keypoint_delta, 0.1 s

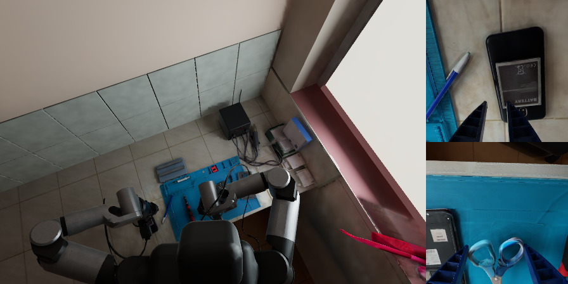R -19 1215 171, 1 100 0, -91 0 -41, 63. L -315 1196 139, 0 100 0, -94 0 -35, 23. Camera 1254, -1 92 39, 100 1 0

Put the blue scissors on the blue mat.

R501508500462501483538501517 L500500500504500502496500498
